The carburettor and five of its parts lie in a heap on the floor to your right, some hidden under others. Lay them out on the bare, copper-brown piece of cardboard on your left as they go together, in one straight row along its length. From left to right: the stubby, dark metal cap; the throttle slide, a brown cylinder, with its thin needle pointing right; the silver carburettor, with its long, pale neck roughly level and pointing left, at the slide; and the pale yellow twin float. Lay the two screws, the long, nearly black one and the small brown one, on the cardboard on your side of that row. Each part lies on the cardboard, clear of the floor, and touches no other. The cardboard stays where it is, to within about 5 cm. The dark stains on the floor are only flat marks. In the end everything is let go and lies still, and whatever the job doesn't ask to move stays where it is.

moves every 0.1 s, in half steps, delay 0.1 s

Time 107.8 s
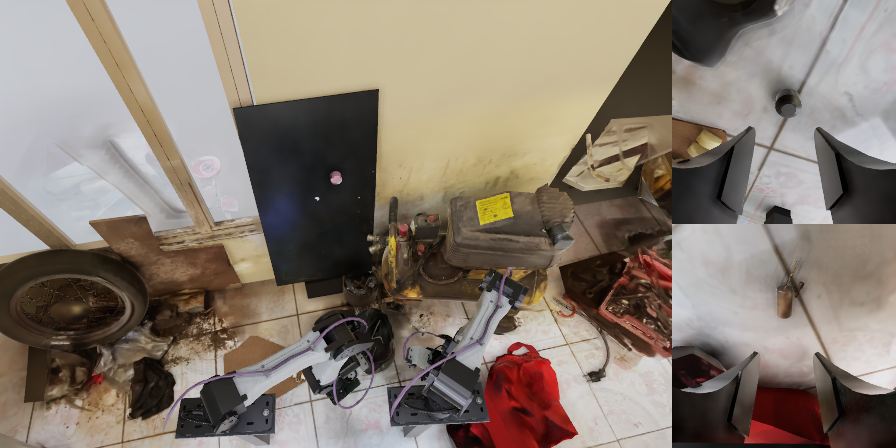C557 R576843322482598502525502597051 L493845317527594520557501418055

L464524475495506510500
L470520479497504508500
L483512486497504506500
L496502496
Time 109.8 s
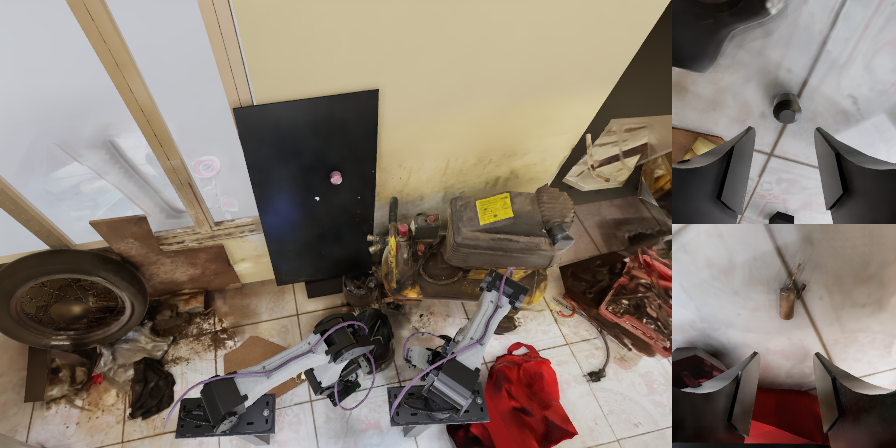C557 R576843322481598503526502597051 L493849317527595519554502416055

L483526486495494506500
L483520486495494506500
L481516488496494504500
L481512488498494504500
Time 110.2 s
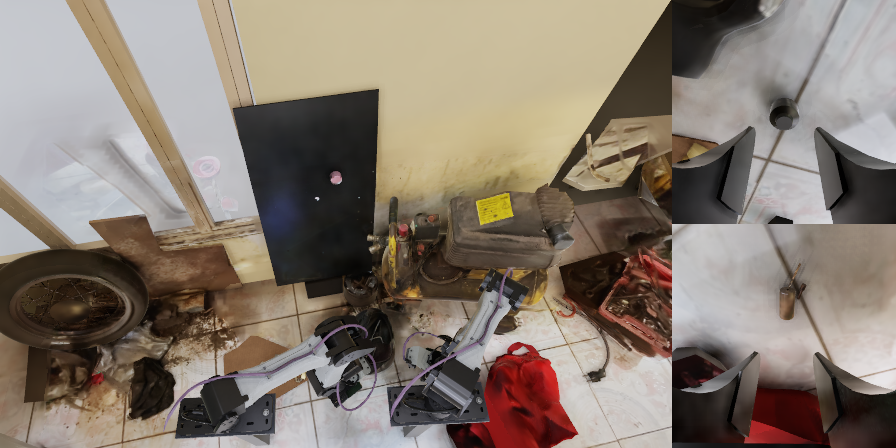C557 R576843322481598503526502597051 L494851317526595518554501416055

L481512488498494504500
L481512488498494504500
L481510488498494504500
L483508490
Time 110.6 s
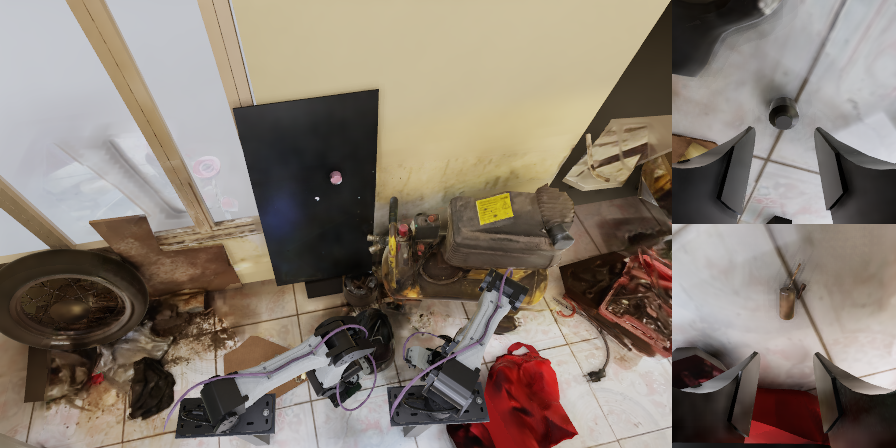C557 R576843322481598503526502597051 L493852316525595518555501417055

L488504495
L496502500
hold
hold
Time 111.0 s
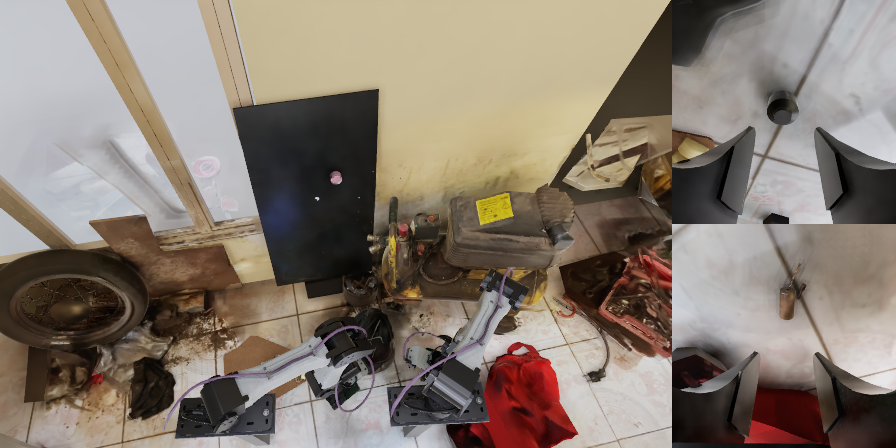C557 R576843322481598503526502597051 L492852315524595517556501417055

L498512502
L496522502
L498522502
L500520502
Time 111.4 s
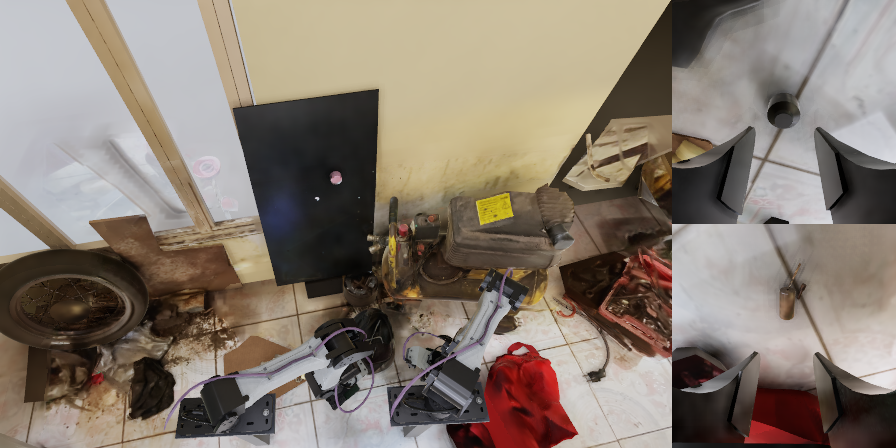C557 R576843322481598503526502597051 L491855315524595518557501418055

L504516504
L509516509
L505512507
L505512507
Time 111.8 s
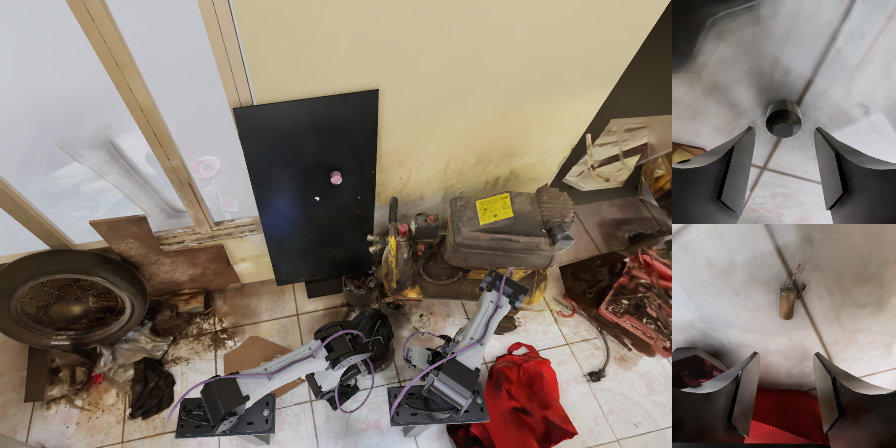C557 R576843322481598503526502597051 L492858315524595518557501418055

L505512507
L507514507
L505508507
L502504504
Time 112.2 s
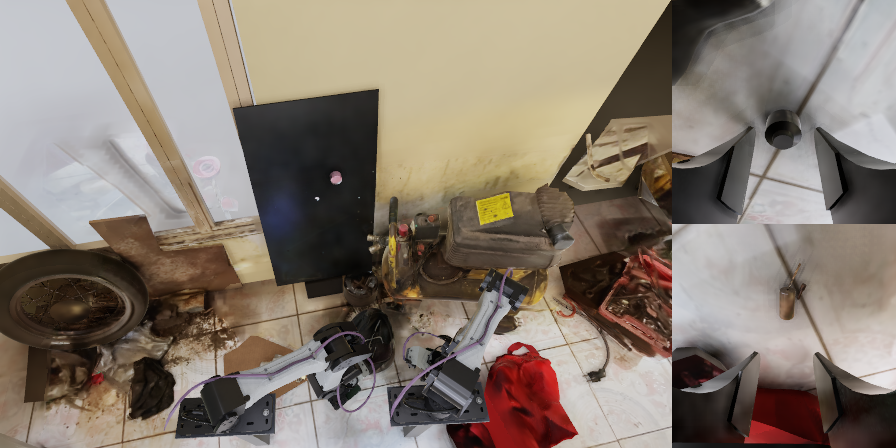C557 R576843322481598503526502597051 L493860316524595518557501418055

hold
hold
hold
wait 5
L502500502500502500460
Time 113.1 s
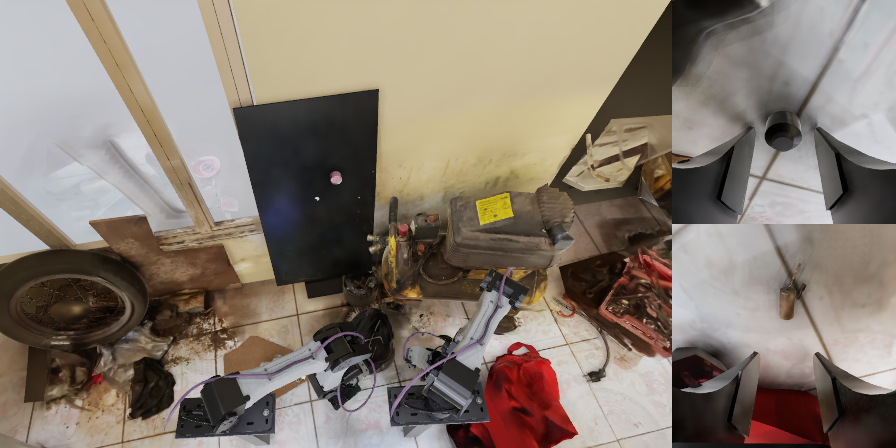C557 R576843322481598503526502597051 L493860316524596518557501418055

L502500502500502500460
L519490514502502496460
L538480526507502493478
L536472523507502493479
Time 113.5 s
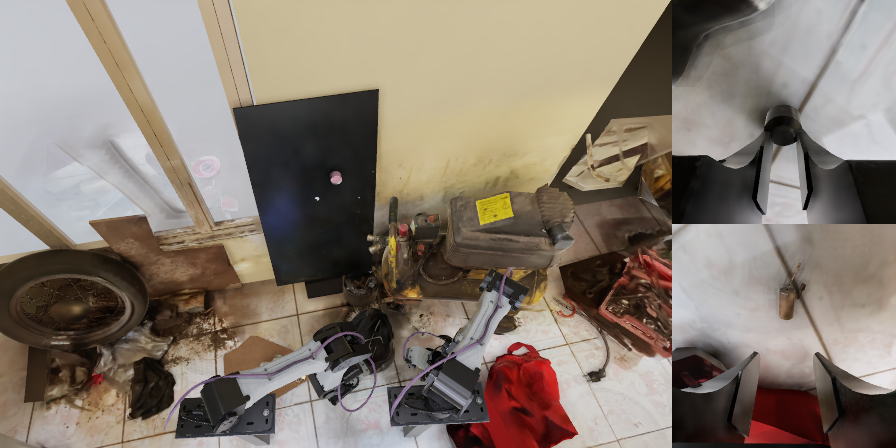C557 R576843322481598503526502597051 L493860316524596517557501418022

L534464523505502494479
L532446523505502494479
L536430523507502493490
L542408526507502491490
L546394528507502489490
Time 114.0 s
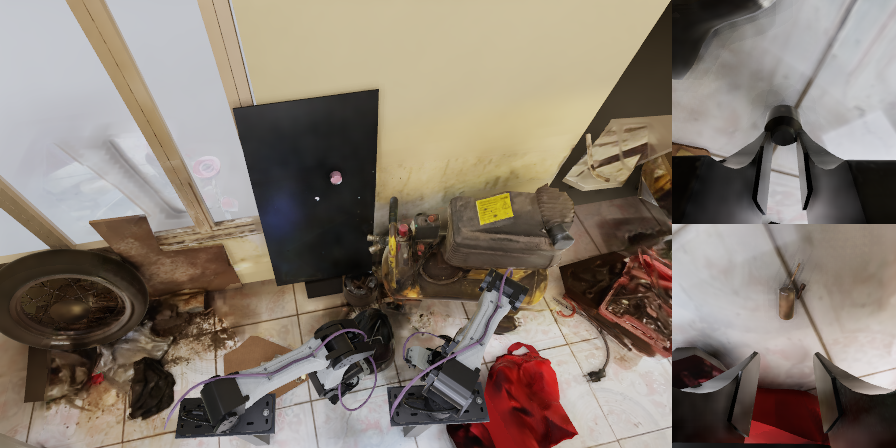C557 R576843322481598503526502597051 L492854316522596517557501418021

L540420526507502489490
L536452521507502489490
L523480514505502492490
L515488509505502494490
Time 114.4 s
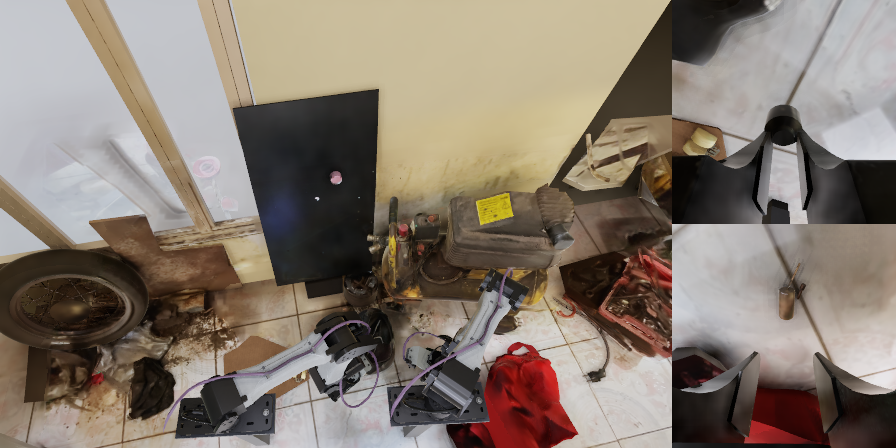C557 R576843322481598503526502597051 L493846316522596517557501418021

L511492507505502494490
L506494505502502496490
L502496502
L498498500
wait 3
L504498502
hold
hold
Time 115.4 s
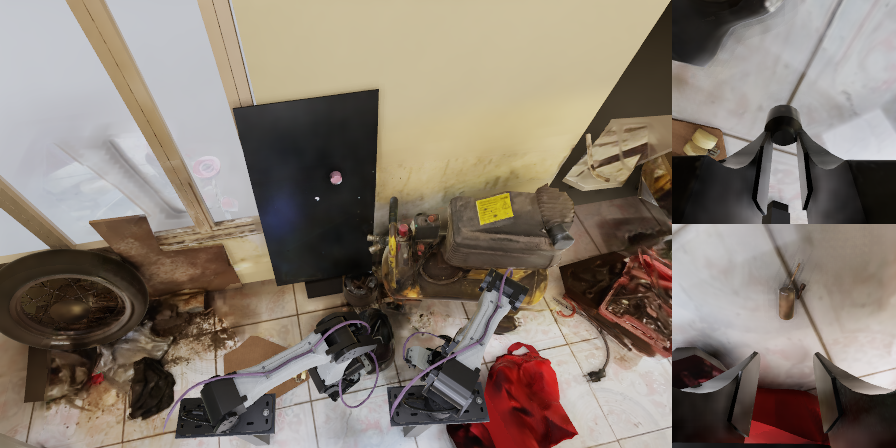C557 R576843322481598503526502597051 L494846316523596518556501417022

hold
hold
hold
hold
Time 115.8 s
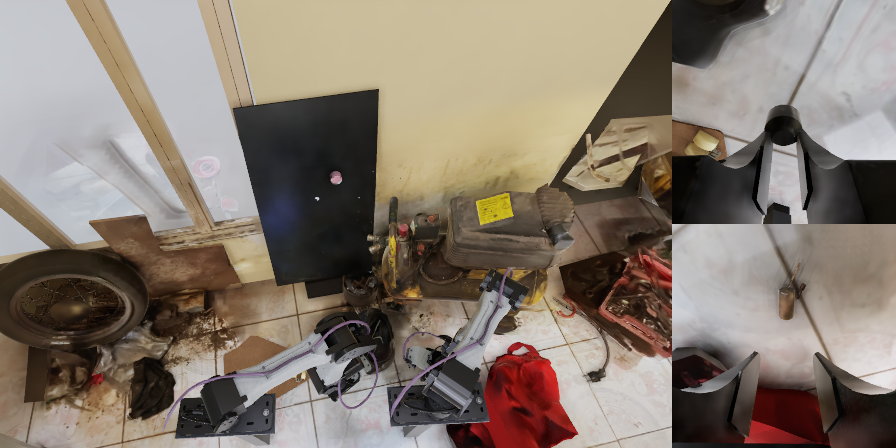C557 R576843322481598503526502597051 L494846317524595518556502417022

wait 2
L515490507500500498490
L533480517503500494490
L510448523503484494490
L488418527503468494490
L470408537503456492490
L475416558509450489490
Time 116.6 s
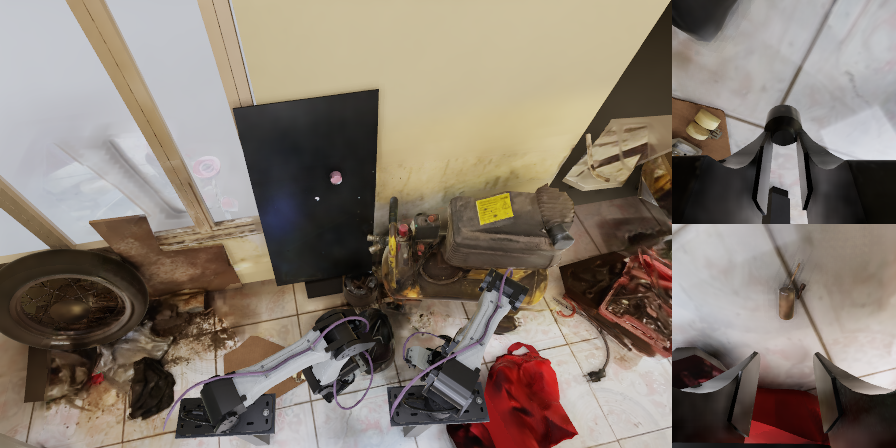C557 R576843322481598503526502597051 L487841314520597517560501420022

L494440564511456485490
L482458561511458489490
L469468559511460489490
L460472561511460491490
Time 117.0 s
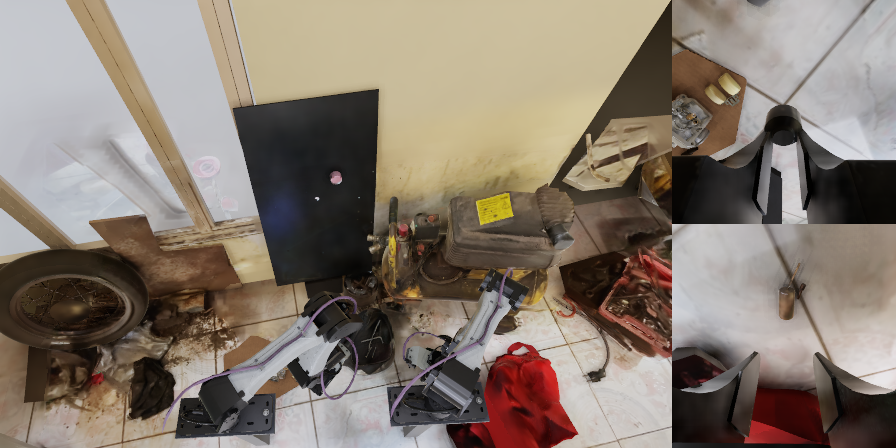C557 R576843322481598503526502597051 L478834319517596522577501436022

L450476560511460493490
L448482560511462493490
L443486557511462495490
L431490550508464497490
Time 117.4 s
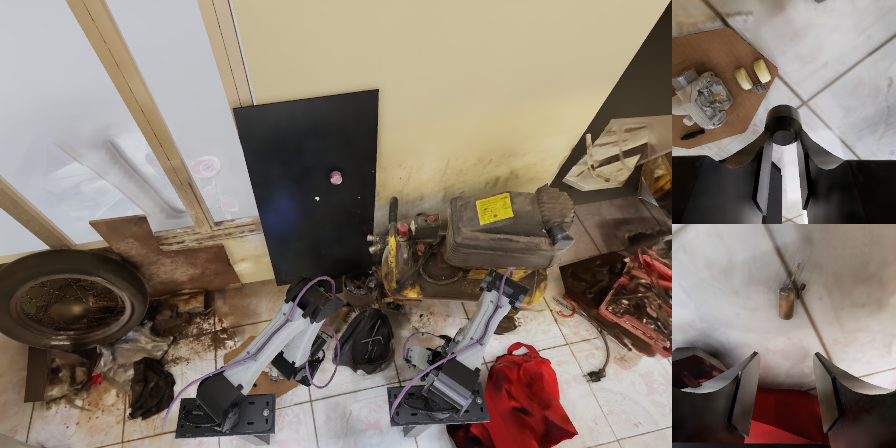C557 R576843322481598503526502597051 L467831326513595527589500454022

L424494541508468499490
L419498533506470501490
L417498529504470500490
L417498529502472498490
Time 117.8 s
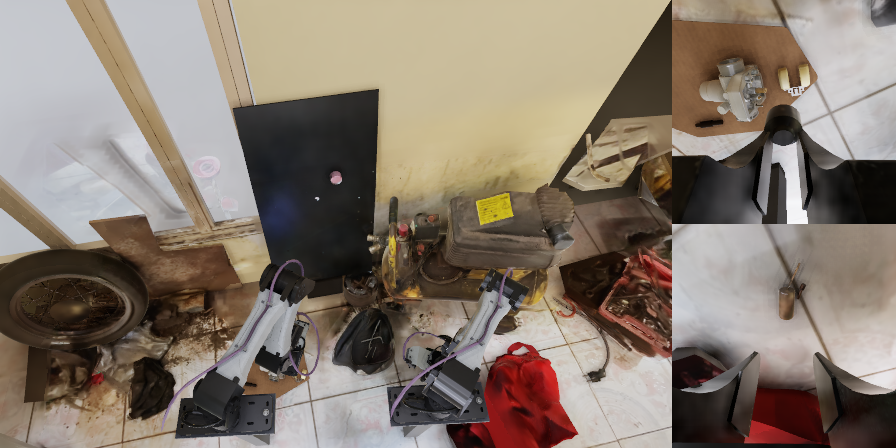C557 R576843322481598503526502597051 L453831331507595531596502474022

L419496531502472498490
L419496527502474498490
L423496525502474498490
L425496527502474496490
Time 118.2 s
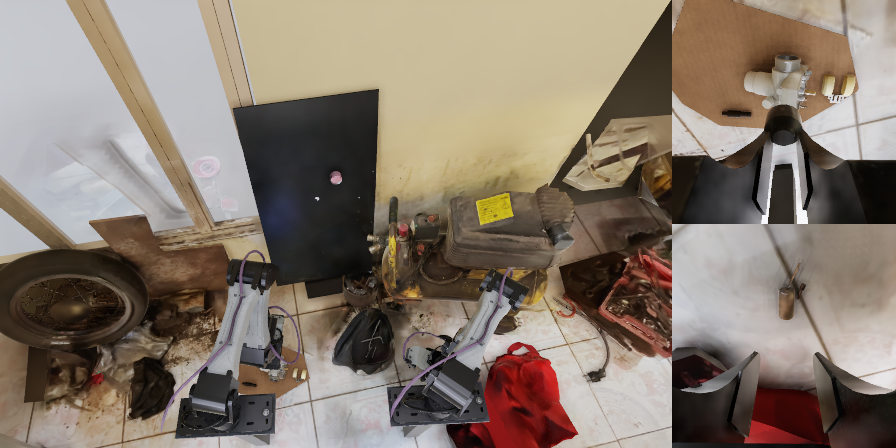C557 R576843322481598503526502597051 L438831334499594533600504493022

L425496531502474496490
L422496537502474496490
L424494541502474496490
L422492541500474496490
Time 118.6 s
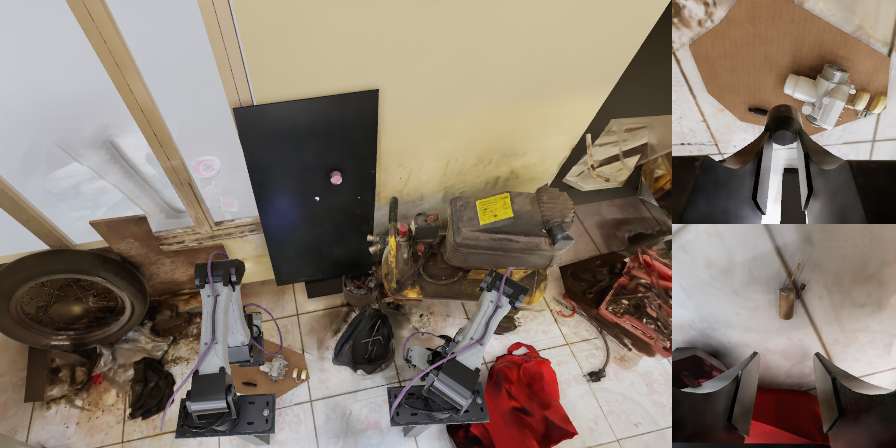C557 R576843322481598503526502597051 L425832336492594533599504511022

L419490547502472496490
L421488551502474496490
L424504545502468496490
L426520537501462494490
